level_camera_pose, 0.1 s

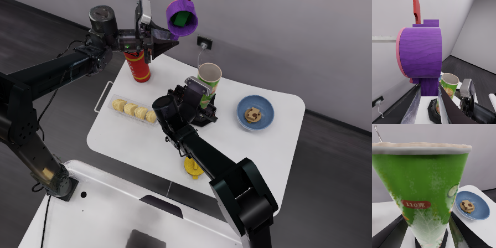R 58 747 344, 52 34 78, 83 -1 -55, 68. L -34 605 436, 99 9 12, 14 -26 -96, 31. Camera 912, 0 95 30, 100 0 0
R514687336552534578583499445068 L491651359599509512514474404031

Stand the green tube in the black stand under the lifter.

R515686336553533578583501444028 L491651359599509512514474404000
